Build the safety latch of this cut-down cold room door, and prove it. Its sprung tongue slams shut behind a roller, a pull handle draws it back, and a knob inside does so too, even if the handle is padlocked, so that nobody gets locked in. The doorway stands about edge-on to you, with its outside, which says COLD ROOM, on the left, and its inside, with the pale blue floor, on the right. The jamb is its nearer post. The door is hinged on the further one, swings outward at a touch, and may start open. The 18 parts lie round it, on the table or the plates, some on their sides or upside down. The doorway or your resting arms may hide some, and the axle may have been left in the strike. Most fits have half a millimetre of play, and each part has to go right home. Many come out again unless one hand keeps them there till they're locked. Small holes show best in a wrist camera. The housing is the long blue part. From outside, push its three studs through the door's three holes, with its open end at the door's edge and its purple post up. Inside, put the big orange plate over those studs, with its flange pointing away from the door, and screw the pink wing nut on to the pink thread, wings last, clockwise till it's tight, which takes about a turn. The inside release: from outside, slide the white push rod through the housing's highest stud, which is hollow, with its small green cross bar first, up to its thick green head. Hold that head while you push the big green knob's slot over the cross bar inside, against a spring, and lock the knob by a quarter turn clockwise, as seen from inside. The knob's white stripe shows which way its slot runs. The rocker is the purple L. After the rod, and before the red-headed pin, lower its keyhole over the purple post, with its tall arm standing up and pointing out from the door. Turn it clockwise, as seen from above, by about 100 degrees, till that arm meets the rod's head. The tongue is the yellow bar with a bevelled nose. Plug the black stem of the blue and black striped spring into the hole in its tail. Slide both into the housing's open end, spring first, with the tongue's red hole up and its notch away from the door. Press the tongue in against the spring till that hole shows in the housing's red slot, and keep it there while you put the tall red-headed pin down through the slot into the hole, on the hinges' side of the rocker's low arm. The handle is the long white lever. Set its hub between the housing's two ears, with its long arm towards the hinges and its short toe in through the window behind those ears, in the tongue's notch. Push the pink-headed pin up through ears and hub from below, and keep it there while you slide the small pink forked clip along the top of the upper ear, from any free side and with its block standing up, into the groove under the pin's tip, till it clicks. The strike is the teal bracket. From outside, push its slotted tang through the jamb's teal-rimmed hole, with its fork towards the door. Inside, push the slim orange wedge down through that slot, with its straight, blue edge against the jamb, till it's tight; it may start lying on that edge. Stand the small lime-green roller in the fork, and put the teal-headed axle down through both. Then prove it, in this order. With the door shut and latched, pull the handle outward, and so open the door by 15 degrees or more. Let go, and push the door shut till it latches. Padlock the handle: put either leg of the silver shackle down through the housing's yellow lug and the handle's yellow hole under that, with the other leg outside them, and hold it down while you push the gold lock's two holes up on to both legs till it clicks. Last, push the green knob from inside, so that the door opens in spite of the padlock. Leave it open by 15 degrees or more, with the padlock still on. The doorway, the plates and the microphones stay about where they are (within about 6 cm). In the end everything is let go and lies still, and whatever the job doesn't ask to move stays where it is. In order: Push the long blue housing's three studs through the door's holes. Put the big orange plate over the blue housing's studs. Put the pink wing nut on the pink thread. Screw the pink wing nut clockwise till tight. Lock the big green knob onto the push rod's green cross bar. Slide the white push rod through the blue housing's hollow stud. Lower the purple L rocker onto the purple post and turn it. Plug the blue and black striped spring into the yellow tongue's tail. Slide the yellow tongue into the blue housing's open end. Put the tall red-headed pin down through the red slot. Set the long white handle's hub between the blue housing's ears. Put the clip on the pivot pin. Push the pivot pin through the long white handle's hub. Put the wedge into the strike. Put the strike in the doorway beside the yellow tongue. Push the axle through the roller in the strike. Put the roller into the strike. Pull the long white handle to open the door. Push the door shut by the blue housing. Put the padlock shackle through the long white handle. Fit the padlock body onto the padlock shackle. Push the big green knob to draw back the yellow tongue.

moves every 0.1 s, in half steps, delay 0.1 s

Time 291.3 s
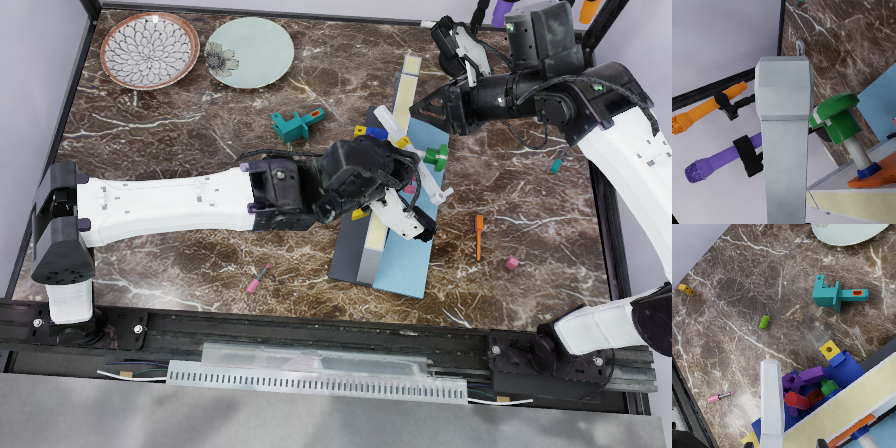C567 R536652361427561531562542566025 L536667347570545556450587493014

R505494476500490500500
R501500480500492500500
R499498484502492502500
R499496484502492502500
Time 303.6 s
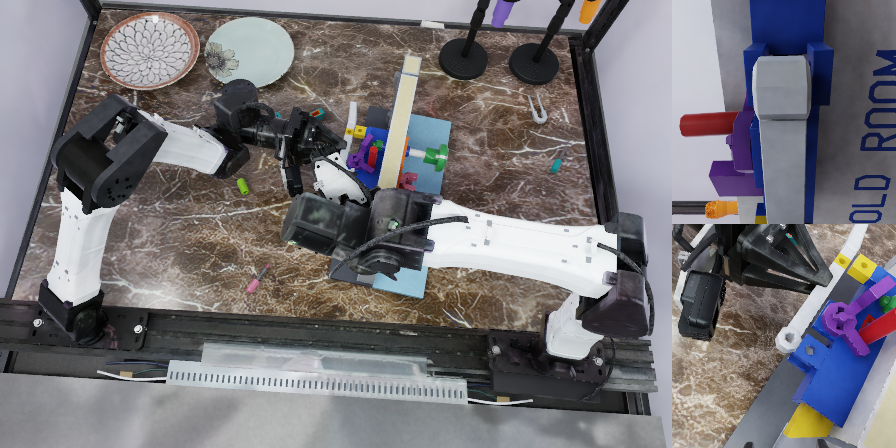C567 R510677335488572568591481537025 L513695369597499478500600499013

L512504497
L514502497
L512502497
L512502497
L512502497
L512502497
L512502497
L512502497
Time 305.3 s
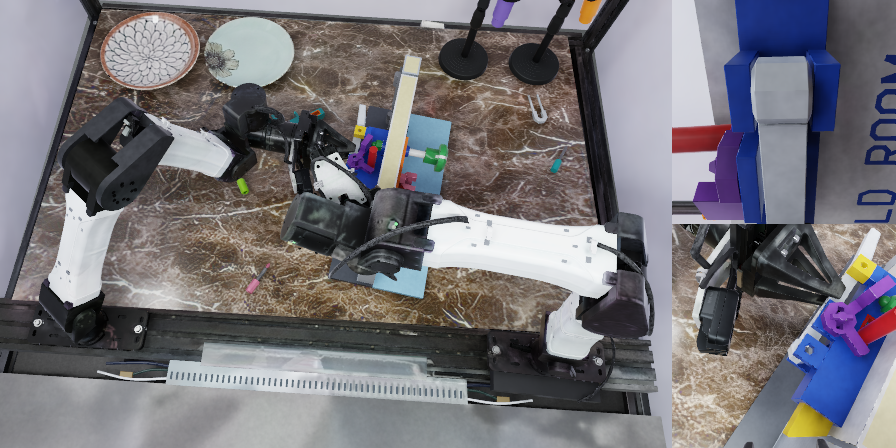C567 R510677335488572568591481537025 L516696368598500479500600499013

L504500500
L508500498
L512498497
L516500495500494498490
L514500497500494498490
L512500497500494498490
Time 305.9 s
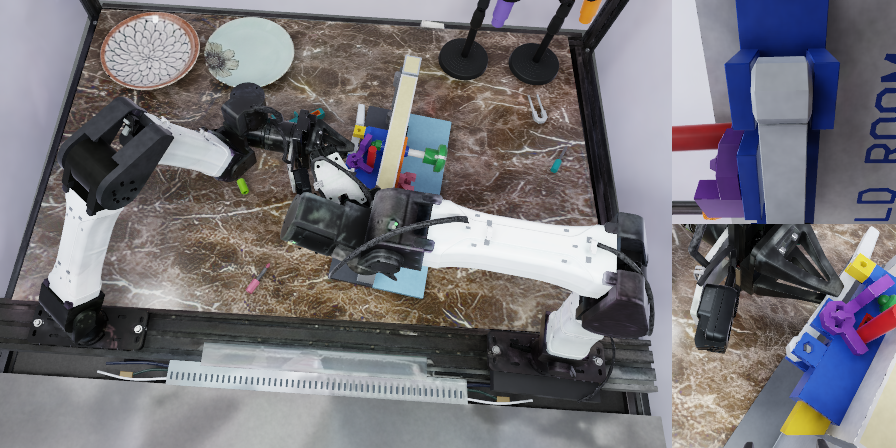C567 R510677335488572568591481537025 L516696368598499479500600499013

L510500498
L510500498
L510500498
L508500498
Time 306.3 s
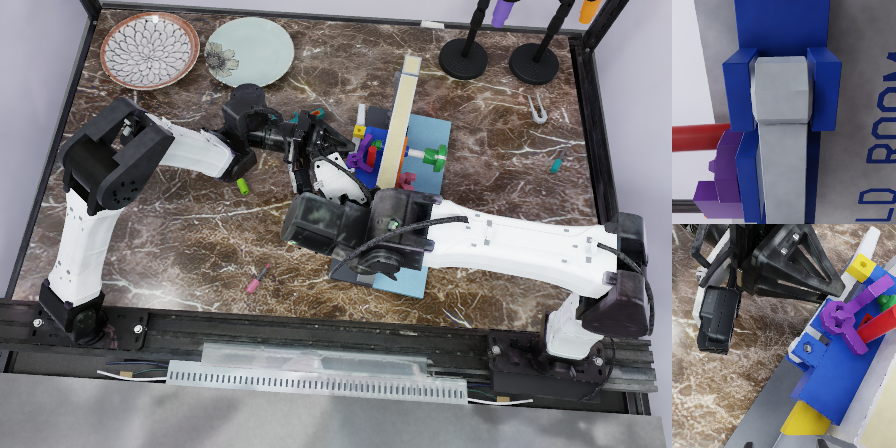C567 R510677335488572568591481537025 L516696368598499480501600499013

L508500498
hold
hold
hold
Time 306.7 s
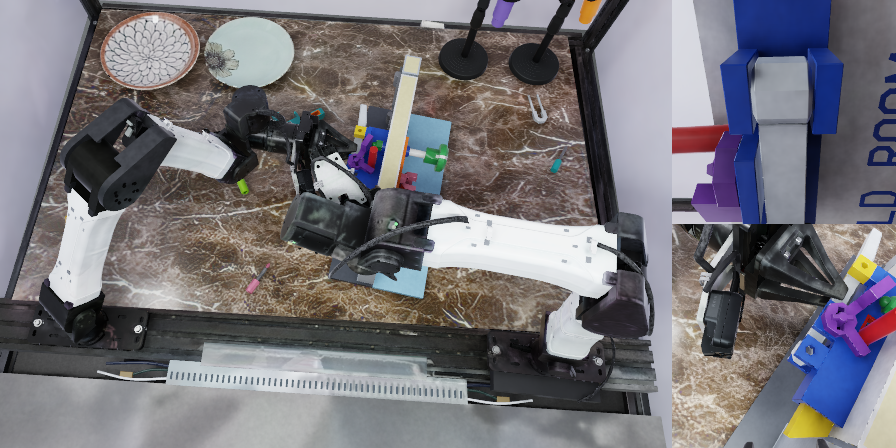C567 R510677335488572568591481537025 L517696368598499481501600499013

R520480491 L502500500500498500522
R539460482500496500500 L502500500500498500522
R559440473 L500500500500500500520
R561438473 L496504500
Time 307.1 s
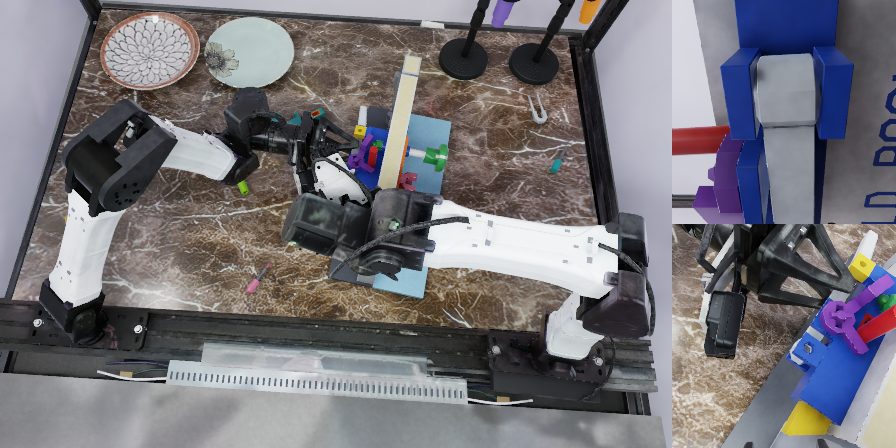C567 R511676334488573568591480537025 L518695368598498482502600500034

R569432469498494500500 L494506500
R571434468498494496500 L494506500
R572438466498494494500 L496504498
R581472470492506500506 L474502499
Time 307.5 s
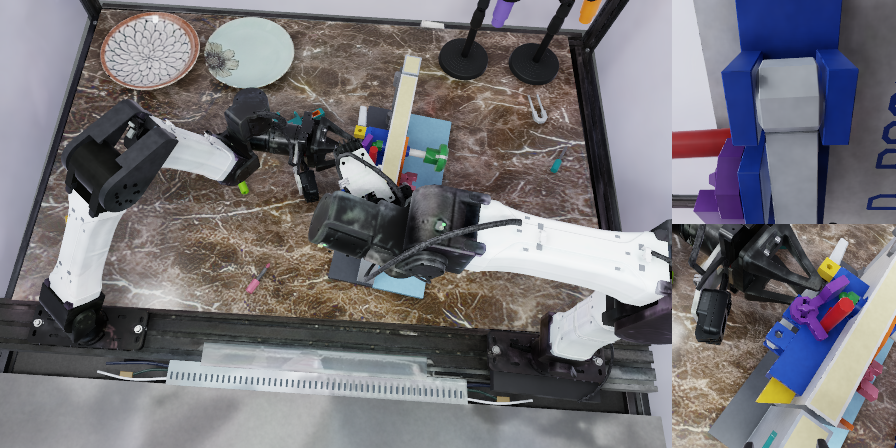C567 R518666330485572568590482539025 L518695368598498483502600500035

R589512478486518503506 L452500502496506502500
R591544483482526505500 L438498505496508502500
R593566485480534503500 L436488509494504500493
R591570483480538505500 L446474507492502500493
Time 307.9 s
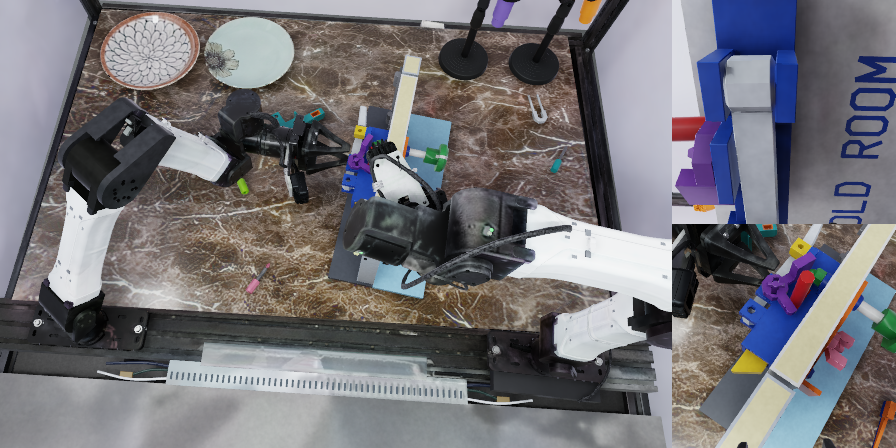C567 R528665327486574566592486536030 L513699368598500482499600495034

R591566485482540505500 L454470498490500500495
R595564485482544507500 L466470494484496503500
R597564485484546509500 L472478493476492507500
R585558486486542509500 L480484495476490509500
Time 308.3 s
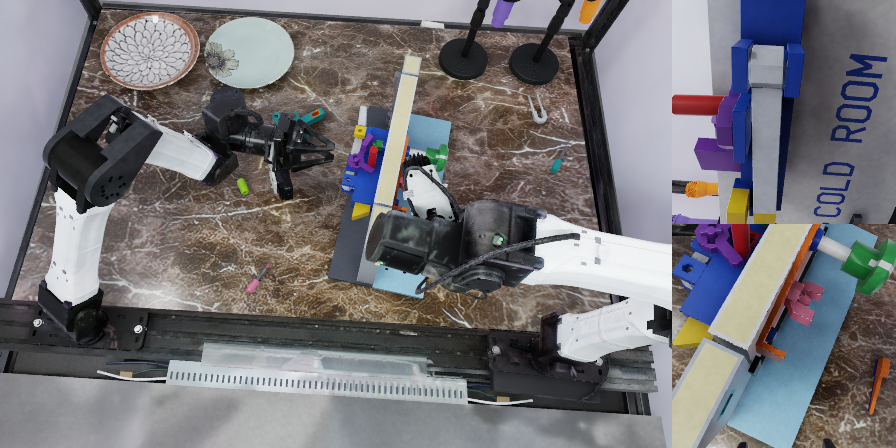C567 R539675325494578562597491521030 L507699368598501483497599488029

R587560486488542507500 L484486491473490511500
R587560486488546509500 L487486485471490511500
R578554488488540505500 L489488485473490511500
R579556486490544506500 L489488483471490511500
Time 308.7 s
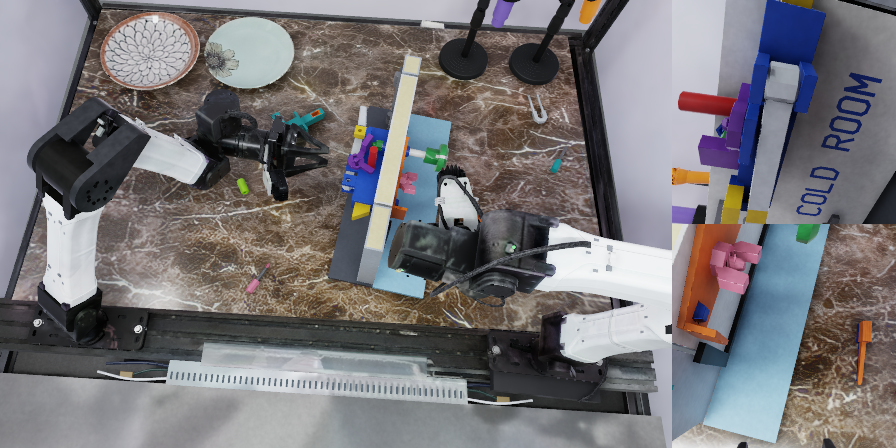C567 R550682324502581559600496503030 L504699366599505485492596475029

R583558486490546504500 L489490483467488514500
R577554486492540502500 L491492482471490511500
R579554486492544502500 L491492478467490514500
R583554484492548502500 L491494478463490516500
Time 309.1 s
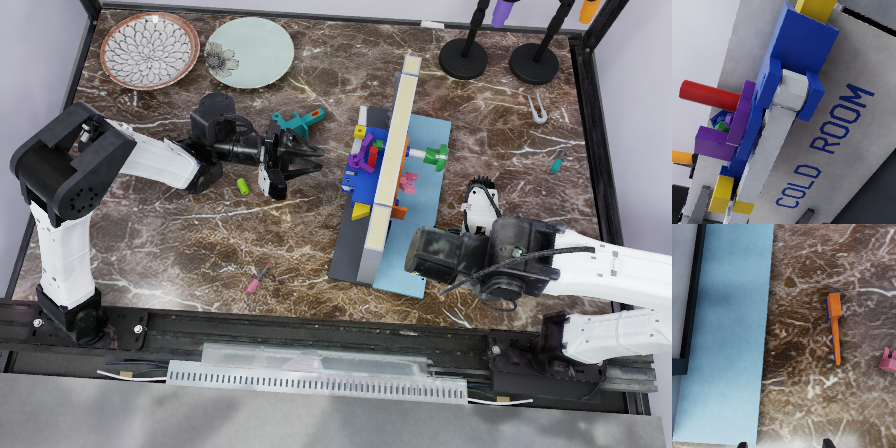C567 R558689323509583555599499485030 L502699364599509490488591461029

R575550484492540500500 L491494480467490514500
R579552482492544500500 L489494479465488514500
R581552480492548502500 L487498477461486516500
R591562479492556500500 L485502473453484520500
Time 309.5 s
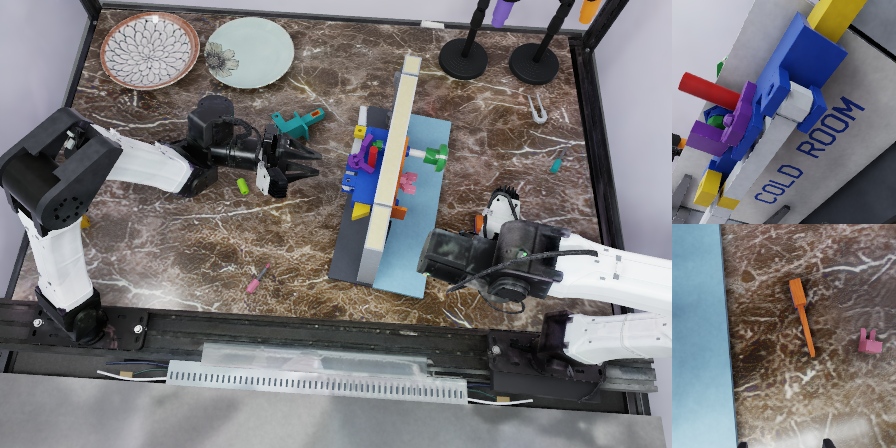C567 R567695322516584551594502467030 L501699361599514493484583446029

R593562477492560500500 L485498473451484520500
R587560478494560500500 L483498473451482522500
R583556478494560500500 L481504471449482523500
R563542481496544498500 L480510469447482525500
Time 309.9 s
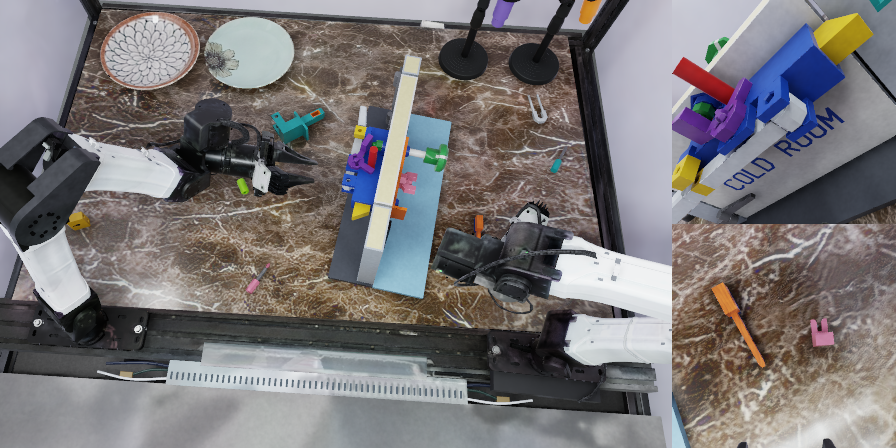C567 R578703320528586544582502443030 L498699357598522496482568429029

R543526482496528498500 L480512467447480525500
R527514483496514498500 L478512467447480527500
R523512485496510496500 L476512467449478527500
R525512485494508494500 L476510467449478529500
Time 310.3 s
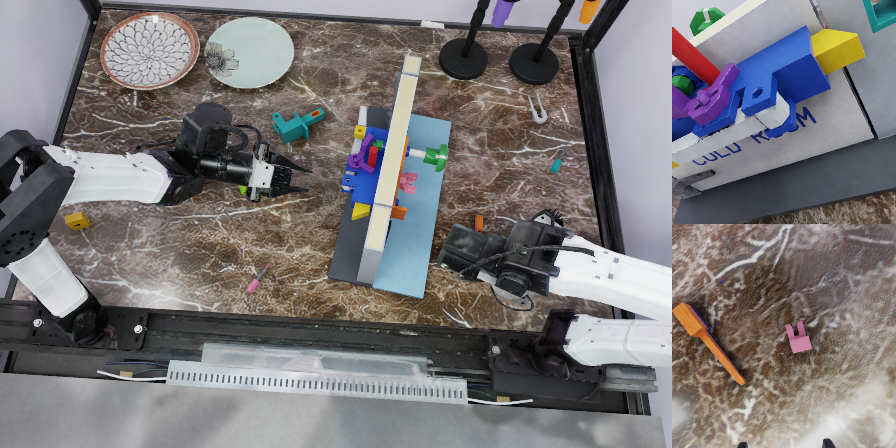C567 R581706320531586540574505433030 L496700353595532498483547413029

R525512485494506492500 L476514467451478528500
R523510485494504492500 L476516465451478530500
R519506489496502494500 L476512465451476528500
R514502491 L476508467453476528500
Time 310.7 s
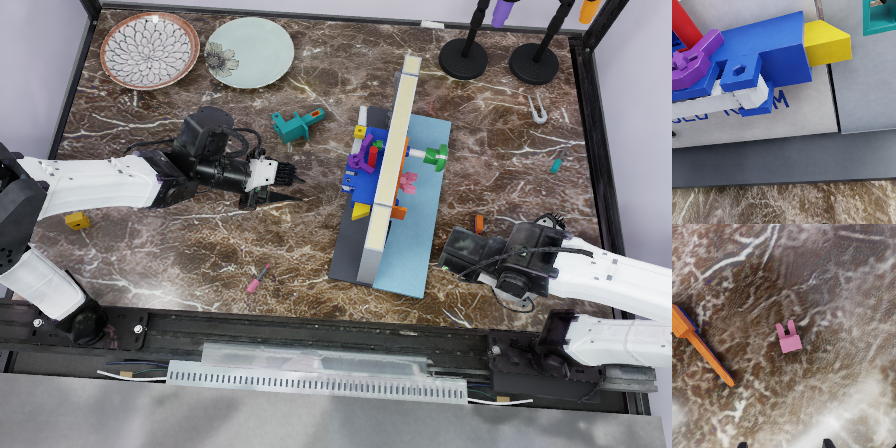C567 R583707319533586538573503431030 L493702348590544499487523404029

R510500496 L478500469455474528500
R506500498 L479496471457474528500
L481492473459474528500
L479492473461474530500
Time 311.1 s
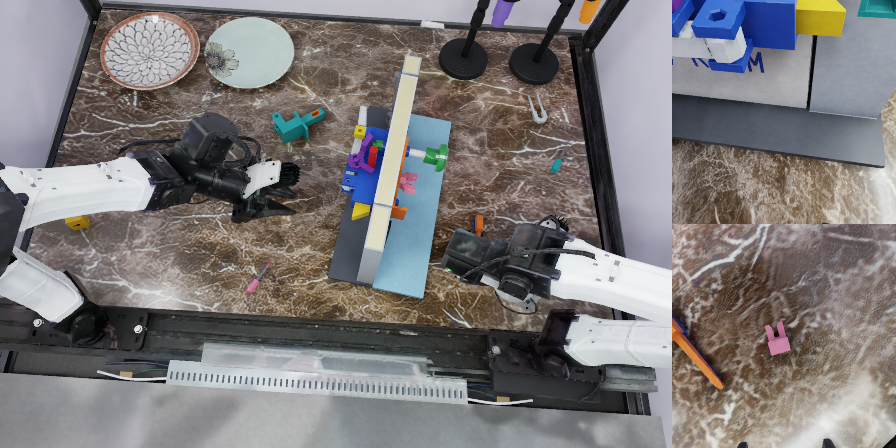C567 R584707318534586537572501431030 L490704343583556498497500400029

L479494471461472530500
L476496469464472532500
L474496467464472532500
L474494467466470534500
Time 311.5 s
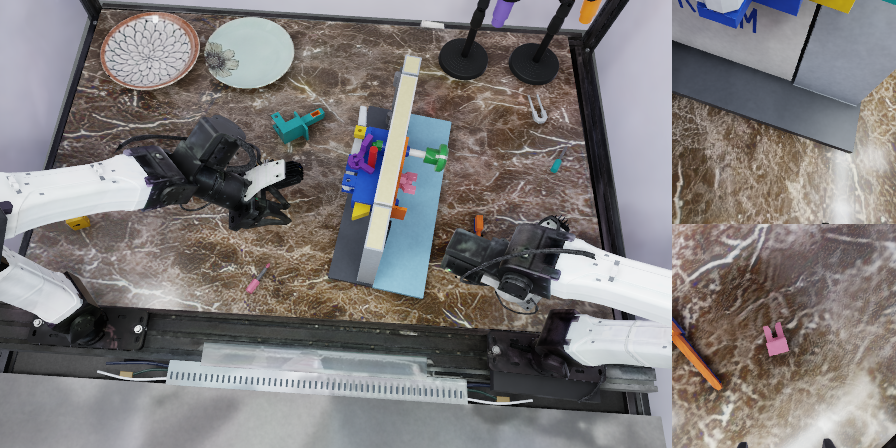C567 R585707318534586537572501431030 L487705338574568496511482402029

L474492467468470534500
L472494465470470536500
L470494465472468537500
L470494465474468539500
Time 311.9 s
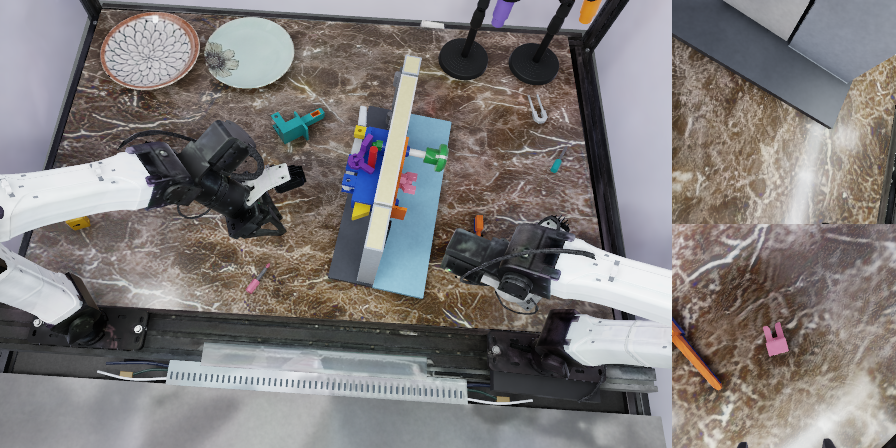C567 R585707318534586537572501431030 L484705333562578493528470409029

L468496466476468539500
L466500466478468543500
L464506466478466545500
L462510464480466549500
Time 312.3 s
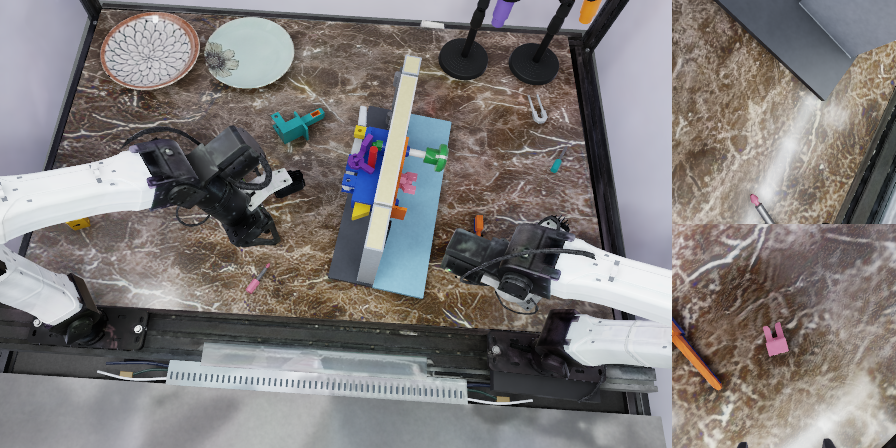C567 R585707318534586537572501431030 L481704328548587492546467418029

L460510464482466549500
L458510464486466551500
L458508464490466551500
L458508464494468550500
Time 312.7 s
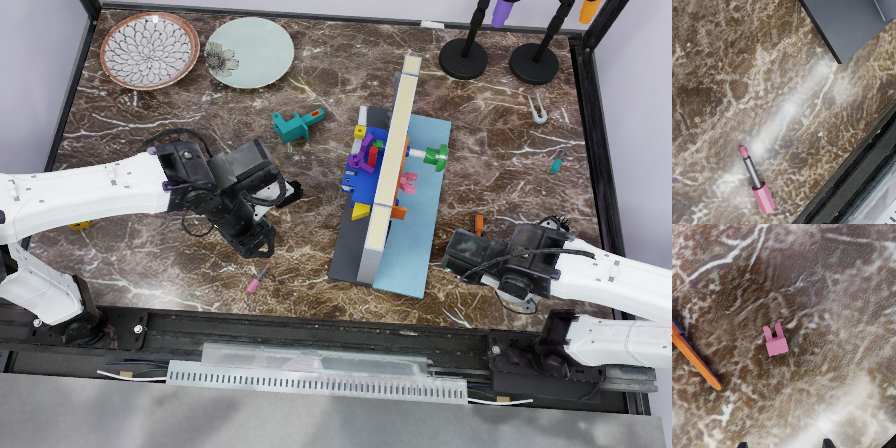C567 R585707318534586537572501431030 L478705322530595490564472429028

L458504468498472546500
L463502476500476540500
L465500482502482534500
L469500485503484530500
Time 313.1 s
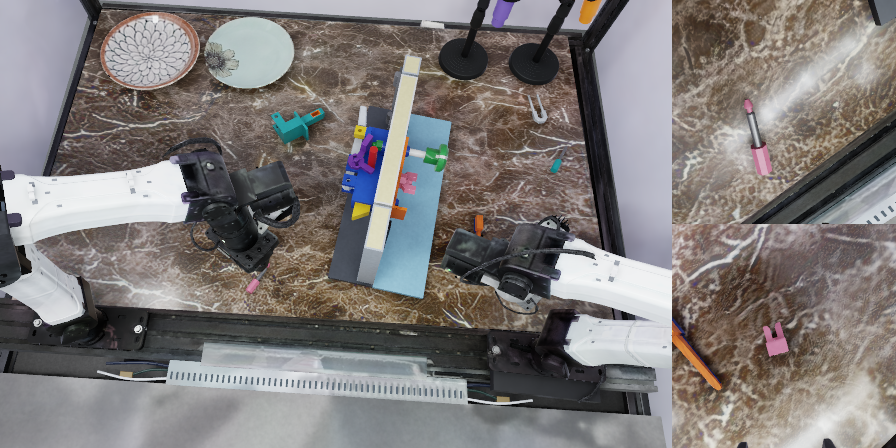C567 R585707318534586537572501431030 L475706317513599490576484437028

L471498485505488528500
L473498485505490526500
L475496485505490526500
L478496491505492520500
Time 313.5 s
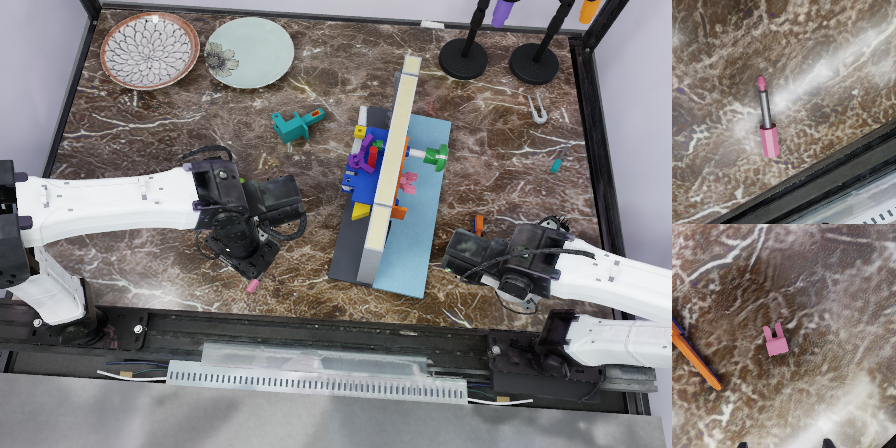C567 R585707318534586537572501431030 L473707315503600492581493442028

L482496495503494516500
L484494499502498510500
L486494501502500508500
L488494501502502508500
